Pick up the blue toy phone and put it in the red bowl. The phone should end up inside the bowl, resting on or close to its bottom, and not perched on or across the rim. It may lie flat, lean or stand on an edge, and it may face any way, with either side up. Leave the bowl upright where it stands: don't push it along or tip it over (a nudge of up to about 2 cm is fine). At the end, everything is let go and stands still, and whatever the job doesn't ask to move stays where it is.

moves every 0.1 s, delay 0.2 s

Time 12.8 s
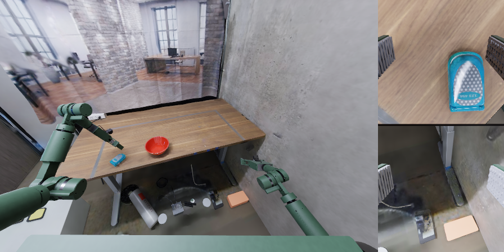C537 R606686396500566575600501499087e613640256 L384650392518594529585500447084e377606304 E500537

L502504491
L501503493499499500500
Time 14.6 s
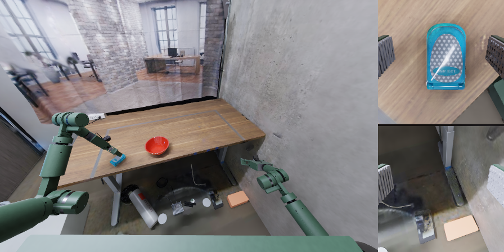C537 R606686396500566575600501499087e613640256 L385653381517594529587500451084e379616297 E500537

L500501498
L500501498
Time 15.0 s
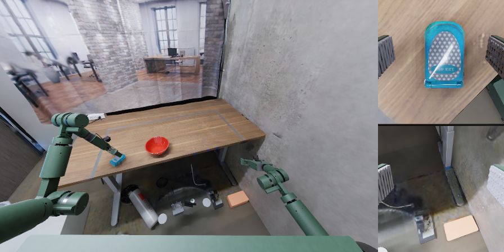C537 R606686396500566575600501499087e613640256 L385653380517594529587500451084e379616296 E500537

L500501498
L501501498
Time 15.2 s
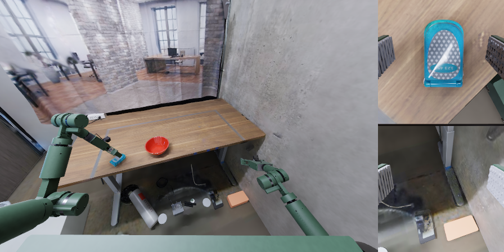C537 R606686396500566575600501499087e613640256 L385653380516594529587500452084e379617296 E500537

hold
hold
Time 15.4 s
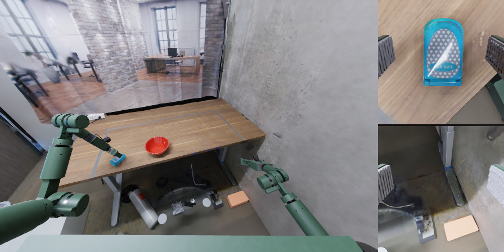C537 R606686396500566575600501499087e613640256 L385654379516594529588501452084e379617296 E500537

hold
hold
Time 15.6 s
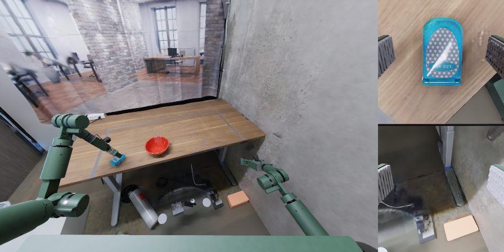C537 R606686396500566575600501499087e613640256 L385654379516594529588501452084e379617295 E500537

L500506499
L500512499
L500514499500501499500
L500514499
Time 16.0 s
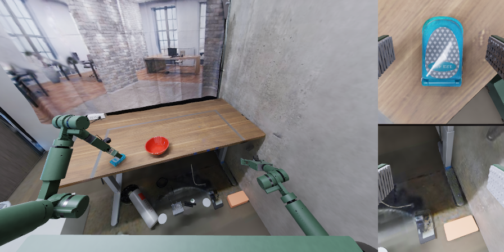C537 R606686396500566575600501499087e613640256 L385655379515594530588501452084e379618295 E500537

L500514499
L500514498500501500500
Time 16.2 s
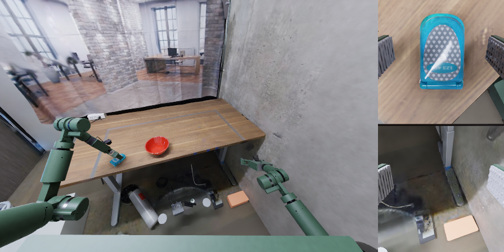C537 R606686396500566575600501499087e613640256 L385658379516594530587500452084e379619293 E500537

L500514498
L500513499
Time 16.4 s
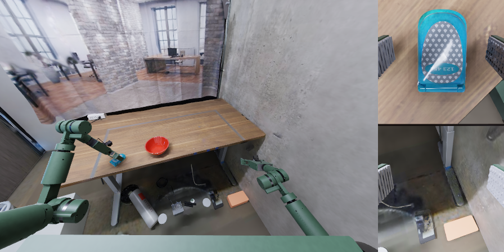C537 R606686396500566575600501499087e613640256 L385661379517594530587500452084e379620292 E500537

L500507499500501500494
L500501500501501500494
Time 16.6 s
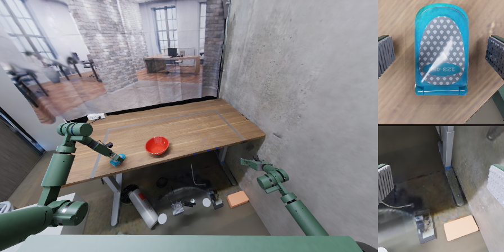C537 R606686396500566575600501499087e613640256 L385664379517594530587500451084e379622291 E500537

L500500500501500500487
L500501500500500500487
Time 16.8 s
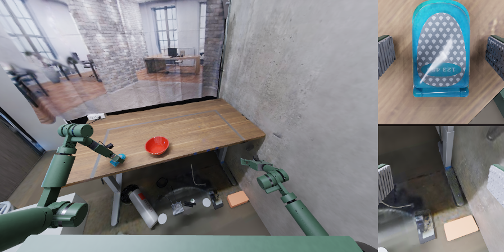C537 R606686396500566575600501499087e613640256 L385665378517594530587500450081e379622290 E500537

L500500500500500500487
L500499500500500500487
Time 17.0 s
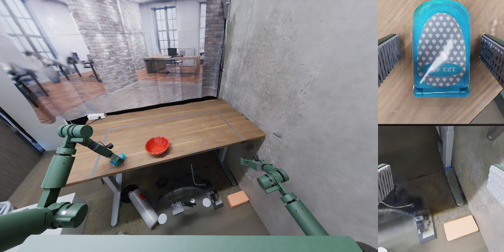C537 R606686396500566575600501499087e613640256 L385665378517594530587500450070e379623289 E500537

L500500500500500500487
L500500500500500500487
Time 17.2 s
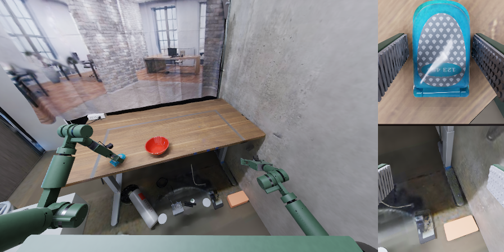C537 R606686396500566575600501499087e613640256 L385665378517594530587500450060e379623290 E500537

L500501500500500500487
L500501500500500500494
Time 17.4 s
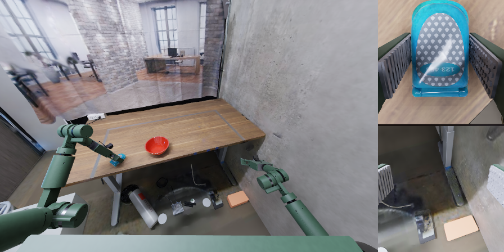C537 R606686396500566575600501499087e613640256 L385665378517594530587500450051e379623290 E500537

L500500500500500500494
L500494500500500500494
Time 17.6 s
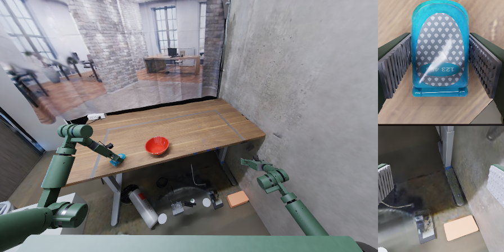C537 R606686396500566575600501499087e613640256 L385665379517594530587500450051e379623290 E500537

L500488499500500500504
L500486500
